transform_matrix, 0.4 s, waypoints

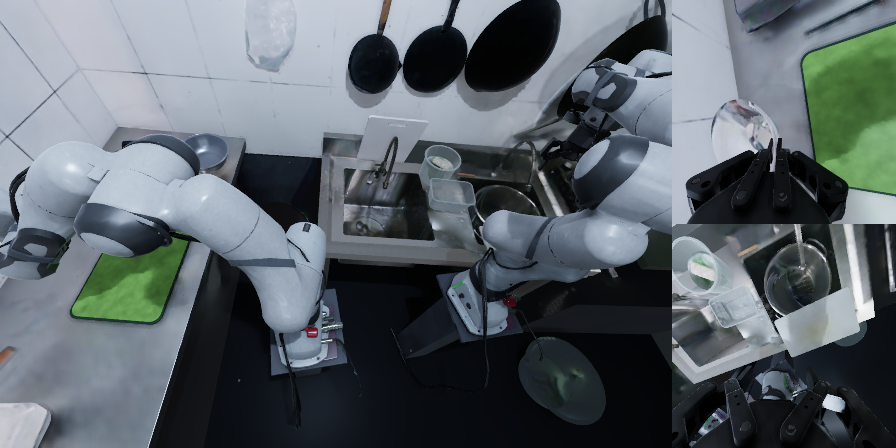R 241 -538 667, -14 10 -98, -58 -82 0, 85. L 262 1020 464, 20 31 -93, -35 -86 -36, 8. Camera -259 311 1274, 53 -16 -83, -17 -98 8
right matrix: 0.803 -0.578 -0.144 0.241 -0.570 -0.816 0.098 -0.538 -0.174 0.003 -0.985 0.667; gripper: 0.085
left matrix: 0.915 -0.350 0.203 0.262 -0.399 -0.864 0.307 1.020 0.068 -0.362 -0.930 0.464; gripper: 0.008

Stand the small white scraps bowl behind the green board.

right gripper: 0.084
left matrix: 0.908 -0.353 0.226 0.267 -0.410 -0.861 0.301 1.024 0.088 -0.365 -0.927 0.456; gripper: 0.000
